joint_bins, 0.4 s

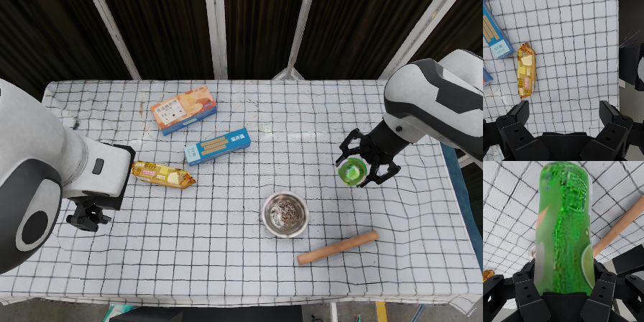R joints -36 20 29 -114 10 104 -12, 486 -250 177, -40 37 -84, -68 -73 1, 60. L joints 0 -41 0 -154 1 114 46, 330 256 317, 1 1 -100, -100 1 -1, 85. Camera 223 2 852, 36 3 -93, 12 -99 1

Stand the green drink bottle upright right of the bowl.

108 161 113 152 132 59 103 62 128 128 128 128 128 128 128 255
